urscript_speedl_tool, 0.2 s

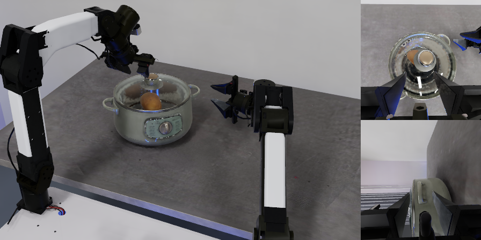R 105 730 1272, -78 4 63, 5 100 0, 45. L -126 629 1215, 30 84 45, 89 -7 -46, 59. Camera 847, 0 55 84, 100 0 0

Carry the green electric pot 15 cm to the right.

speedl(in_tool([0.000, 0.000, 0.000, 0.00, 0.00, 0.00]), a=5) # right
rq_move(127) # right
speedl(in_tool([-0.077, -0.067, -0.016, 0.14, 0.08, -0.66]), a=5) # left
rq_move(99) # left
